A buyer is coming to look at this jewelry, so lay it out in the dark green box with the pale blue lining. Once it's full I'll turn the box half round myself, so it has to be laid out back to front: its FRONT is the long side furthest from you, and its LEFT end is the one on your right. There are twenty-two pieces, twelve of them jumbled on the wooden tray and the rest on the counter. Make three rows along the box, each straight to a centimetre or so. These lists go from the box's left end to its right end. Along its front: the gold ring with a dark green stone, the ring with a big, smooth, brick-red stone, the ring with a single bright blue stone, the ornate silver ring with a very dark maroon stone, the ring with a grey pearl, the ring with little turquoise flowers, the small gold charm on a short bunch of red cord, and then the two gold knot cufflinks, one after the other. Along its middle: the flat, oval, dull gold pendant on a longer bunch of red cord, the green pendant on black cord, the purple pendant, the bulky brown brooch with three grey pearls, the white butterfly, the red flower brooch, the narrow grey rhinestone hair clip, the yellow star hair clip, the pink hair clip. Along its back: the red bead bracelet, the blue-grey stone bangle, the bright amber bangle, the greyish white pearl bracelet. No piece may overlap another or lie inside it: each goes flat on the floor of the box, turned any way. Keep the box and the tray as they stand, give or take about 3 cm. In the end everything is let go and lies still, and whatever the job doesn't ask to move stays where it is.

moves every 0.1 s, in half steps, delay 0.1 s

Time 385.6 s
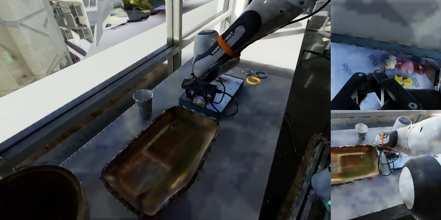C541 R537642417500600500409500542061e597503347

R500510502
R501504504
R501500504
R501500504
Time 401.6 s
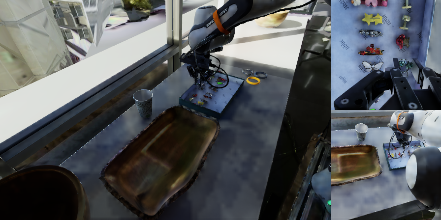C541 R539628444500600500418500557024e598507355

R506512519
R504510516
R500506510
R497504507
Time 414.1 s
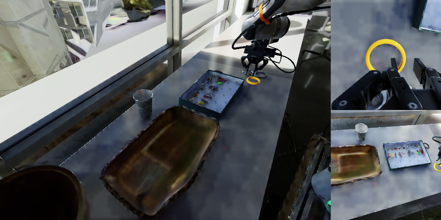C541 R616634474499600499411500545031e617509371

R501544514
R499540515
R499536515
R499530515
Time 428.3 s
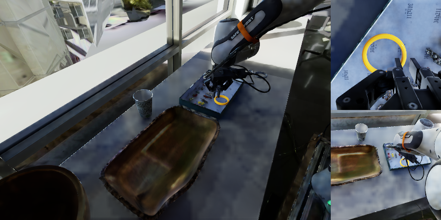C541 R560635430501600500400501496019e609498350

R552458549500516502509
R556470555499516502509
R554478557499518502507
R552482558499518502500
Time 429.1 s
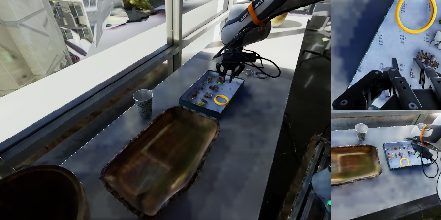C541 R578625449502600501401502515028e614498353

R539502563497518505500
R538502567497520505500
R544502576499520504500
R538502565499518506500
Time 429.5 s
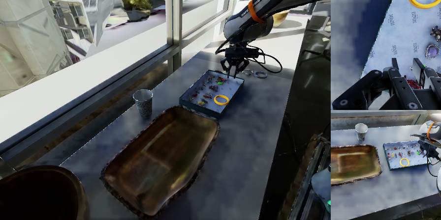C541 R585624458503600501403502524028e613501357

R540504567499518506500
R540506569497520507500
R547506577497522507500
R538506567497518507500
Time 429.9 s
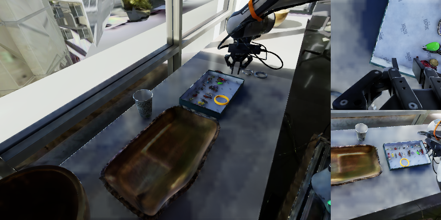C541 R592624466502600501405502532028e613503361

R541508571499518504500
R542510574499518504500
R545510580499522506500
R537510570499518506500
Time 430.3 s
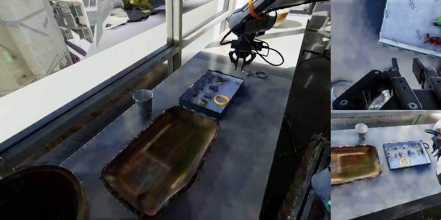C541 R600624475503600500408503540028e613508367

R541512573499520506500
R542514576499520506500
R546514582499522506500
R539514573499518506500
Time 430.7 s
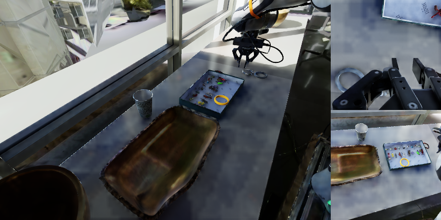C541 R607625484503600500413503548028e613513373

R536518568499516506500
R528518561500514508500
R523516556500514508500
R514512544502510508500
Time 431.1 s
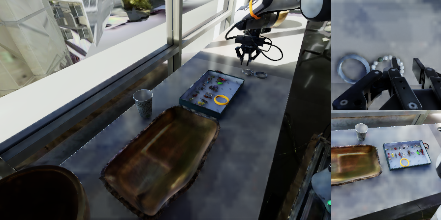C541 R614627493503600499417503555028e614520380

R511512539502510508500
R508512533502508508500
R509512529500508508500
R511512528500508508500
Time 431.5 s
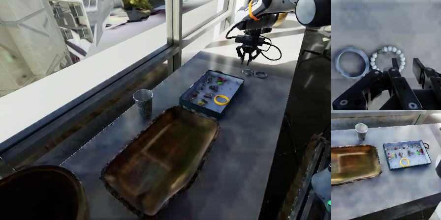C541 R616628496503600500418503558028e615523383

R510512526500508508500
R510512526502508508500
R508512527502508508500
R505510523502506508500
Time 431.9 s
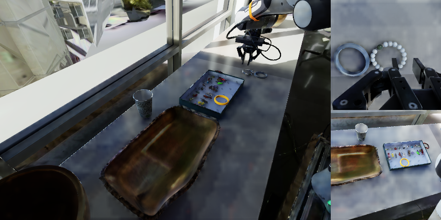C541 R618629499503600500420503560028e616526385

R502508518500504508500
R501506514500504508500
R499504513500502508500
R498504511502502508500
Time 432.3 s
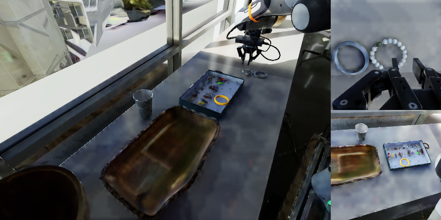C541 R618630500504600499421503561028e616528386

R498504511502502508500
R500504508502502508500
R502502508
R499502504
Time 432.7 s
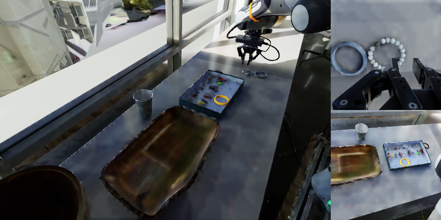C541 R619630501501600500422501563028e616528386

hold
R494500499
R496500499
hold
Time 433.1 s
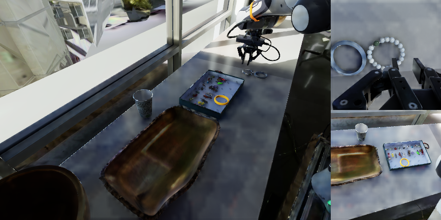C541 R618630501500600500422500562028e617529386

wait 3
R500518502
R499534502
R499536504
R499544506
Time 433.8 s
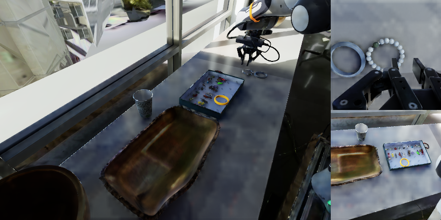C541 R618632501499600499421500562028e617529387

R499542506
R500538508502498500500
R500532508
R500528508
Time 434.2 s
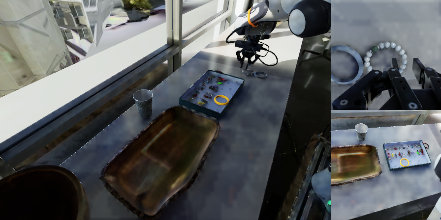C541 R618638501500600499421500561028e617532388

R500524510
R500520510
R500518510
R500516508
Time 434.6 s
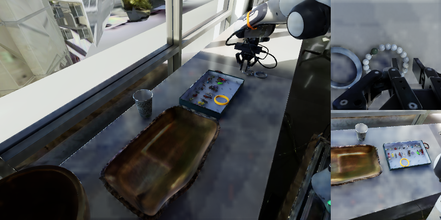C541 R618641501500600499421500561028e617533389

R499514506
R499512504
R499508504
R499506504
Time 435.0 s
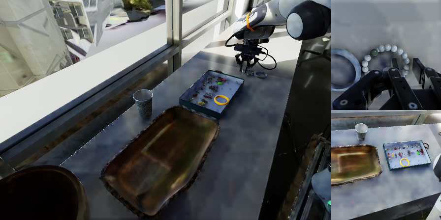C541 R618642501500600499421500561028e617534389

R499504504
R501504504
R501504504
R500504502
hold
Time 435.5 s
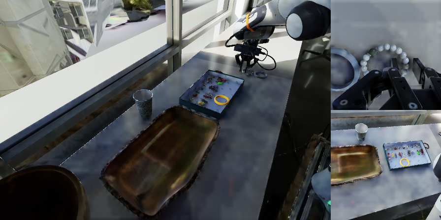C541 R618643502500600500421500561028e616534389

hold
hold
hold
hold
R500498498500500498472
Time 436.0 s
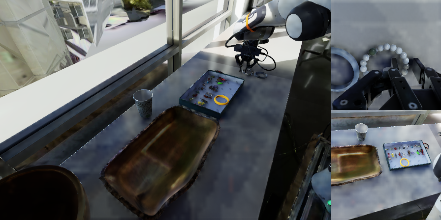C541 R618643502500600500421500561028e616534389

R500498498500500498472
R500500498500500498475
R500500498500500498485
R500500498500500498490
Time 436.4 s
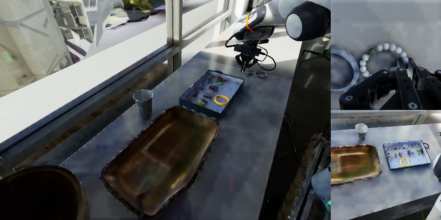C541 R618643502500600500421500561010e616534389

R500500498500500498490
R501500498500500498490
hold
R504500499
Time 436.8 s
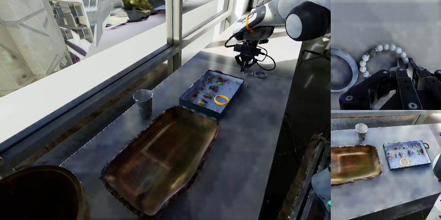C541 R618643502500600500421500561010e616534389

R506500499
R506500499
R504500499
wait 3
R501476498
R501450496
R495432487
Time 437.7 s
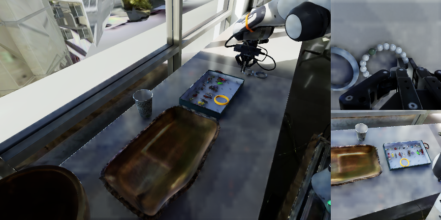C541 R618643502500600500421500561010e616534389

R484418477
R471424455
R462436435
R455454420495502503490
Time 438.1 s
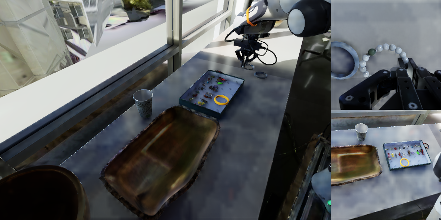C541 R616634502501600502420500560010e615530386

R453464412494502501490
R455470410
R455472414
R456474416
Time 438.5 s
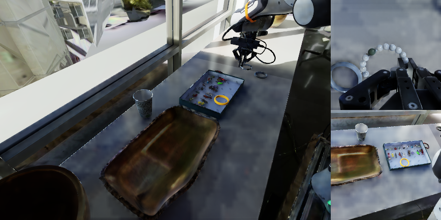C541 R608630493501600499421501561010e612522380

R454476416
R451478413
R448478407
R445478404
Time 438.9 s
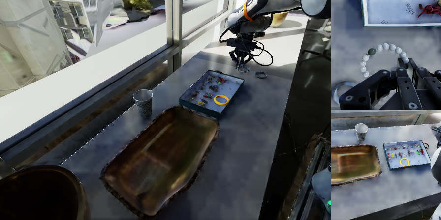C541 R600628482501600499421502561010e610514373

R457480420
R457480420
R457482420
R451482413
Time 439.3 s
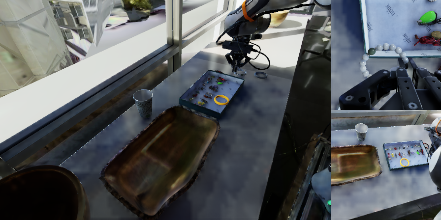C541 R593627473501600499421502561010e609509367

R460484425
R458484424503502503490
R455484422
R450484415
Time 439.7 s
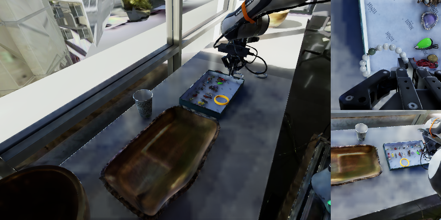C541 R585626462501600499421502561010e609504360

R459484427
R456484424
R453486423
R448486418
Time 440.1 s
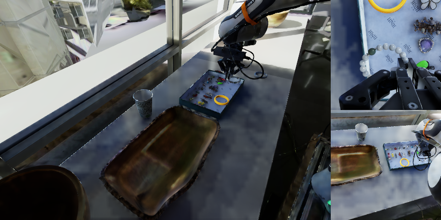C541 R578626453501600499421502562010e609501355

R457488430
R454488426
R452490425
R446490416
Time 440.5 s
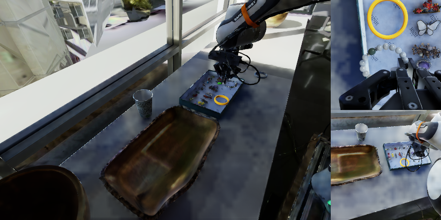C541 R570626443502600499421502562010e610498350

R453490429
R450490427
R450492425
R447494422
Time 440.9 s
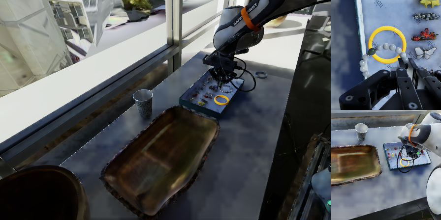C541 R563627434502600499421502562010e610497347

R456494432
R461494439503502503490
R467494448
R471494453
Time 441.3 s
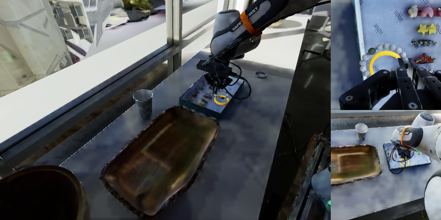C541 R556628425502600499422502562010e610496344

R479492464
R483494469
R485494473
R485494473
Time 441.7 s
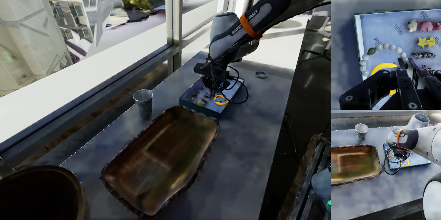C541 R553629420501600499422502563010e610495343

R484494473
R484494475
R484494475
R484494477
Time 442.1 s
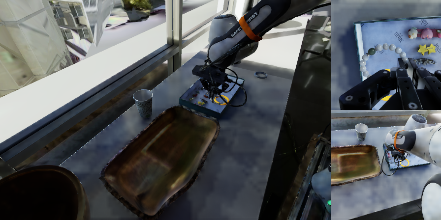C541 R551630418501600499422502563011e609495342

R487494480
R492492483
R495490489
R496490491
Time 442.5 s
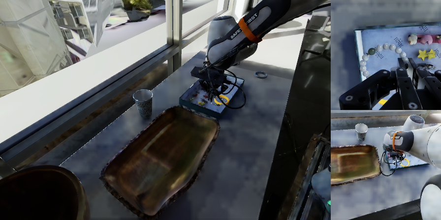C541 R550631416501600499422502563011e609495342

R496490491
R496488491
R498490490
R499490494
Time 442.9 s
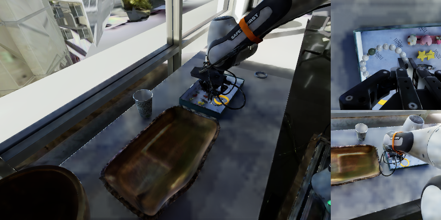C541 R549630416501600500422501562011e610495341

R501494498
hold
R503500503
R503502503
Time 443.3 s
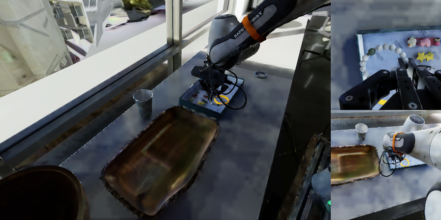C541 R550629415500600500422500563011e611494341

R501504504
hold
hold
hold
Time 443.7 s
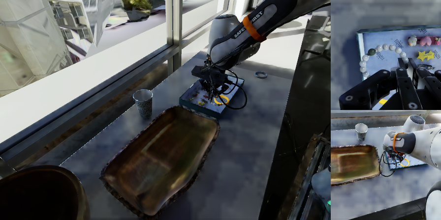C541 R550629415500600500422500563011e611494341

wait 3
R497522503
R496538501500502500490
R496538501
R496542499
R492540500
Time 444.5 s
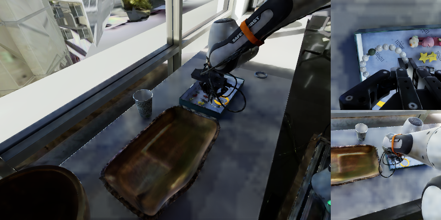C541 R550633415501600501422500562011e609495342

R491536498
R489530498
R492526500
R492524500
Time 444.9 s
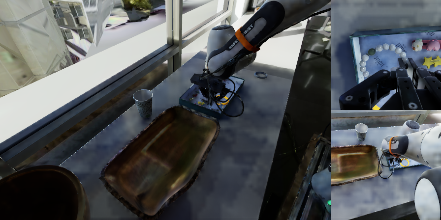C541 R550638415501600501422500563011e606497343

R492520500
R492516500
R492514500
R494512499
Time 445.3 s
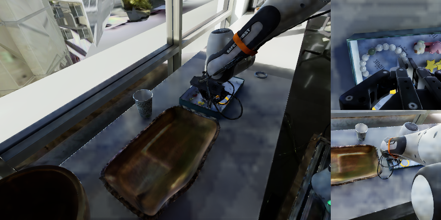C541 R550640415501600501423500563011e604498344

R496510499
R496508499
R494506499
R493504497
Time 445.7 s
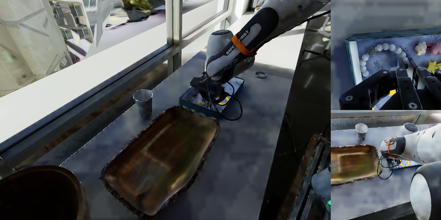C541 R550642415501600501423500563011e604499345

R493504497
R496502499
hold
hold
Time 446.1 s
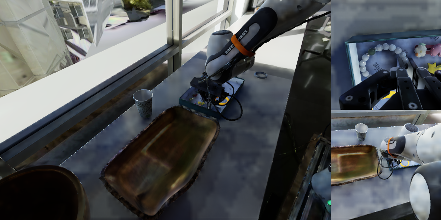C541 R549642415500600500423500563011e603499345

hold
R499500502500502500514
R499500502500502498509
R499500502500502498509
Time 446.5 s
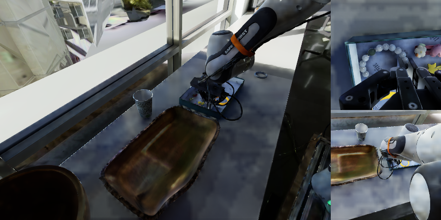C541 R549642415500600500423500563015e603499345

hold
hold
hold
hold
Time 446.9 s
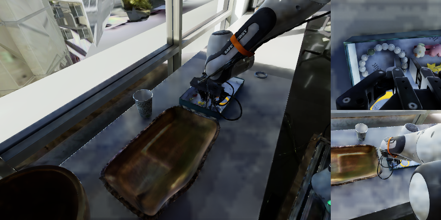C541 R549642415500600500423500563019e603499345

hold
hold
R503498497
R503498497
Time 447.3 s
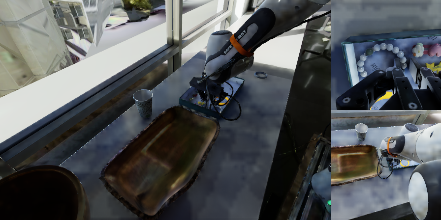C541 R549642415500600500423500564019e603499345

R503498497
R503474497
R503450497
R512432506
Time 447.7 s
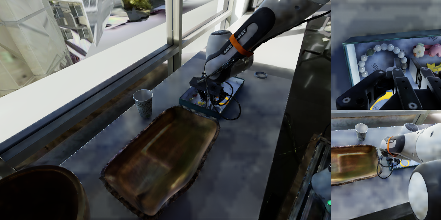C541 R549642415500600499424501564019e603499345

R519422512
R536430522
R550444531
R560458537502498501506
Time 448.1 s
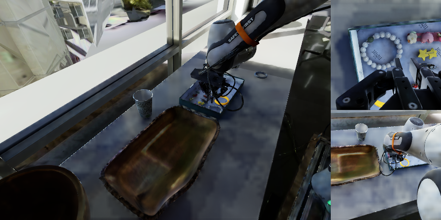C541 R551633418501600499424501565019e608496343

R563470543500496502506
R566476544500494500505
R566480546500494500500
R567480552500494500500
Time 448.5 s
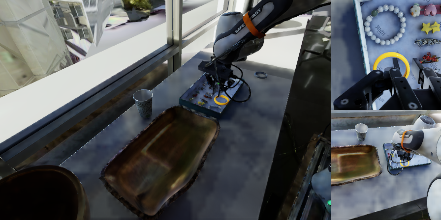C541 R560629426500600500425500566026e611495344

R570480556500494500500
R573480559500494502500
R556484547500494502500
R556488547500494502500
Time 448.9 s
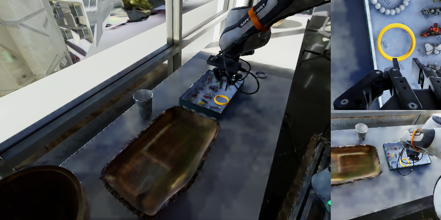C541 R570627434501600500425500566026e614495346

R554492549499494502500
R563494557499494502500
R550496548
R551500552
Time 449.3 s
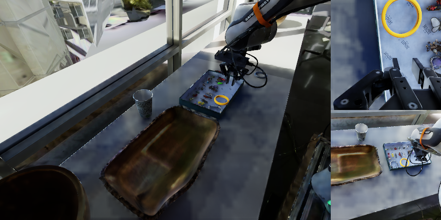C541 R579625442501600501424500566026e615495348

R552502556
R558502563
R547504553
R550504556
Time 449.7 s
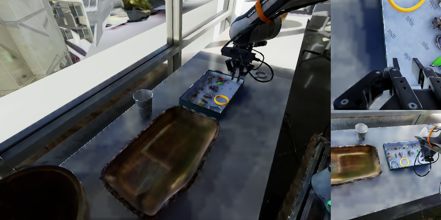C541 R589624450501600500424500565026e615497352

R552506558
R560504566
R549506554
R552506558
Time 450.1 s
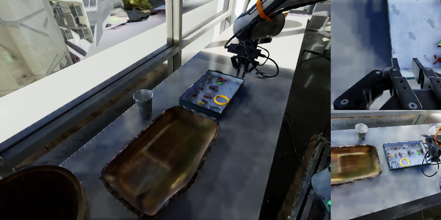C541 R597624457501600500424501565026e615499355

R553508560
R559508568
R548508557
R551508560
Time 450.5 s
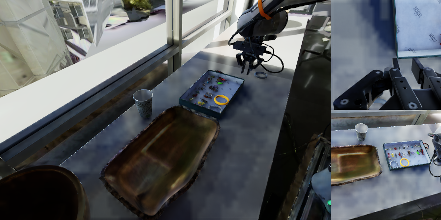C541 R607624466501600500424501565026e615502361

R554510564
R561510570
R550510558
R553512562
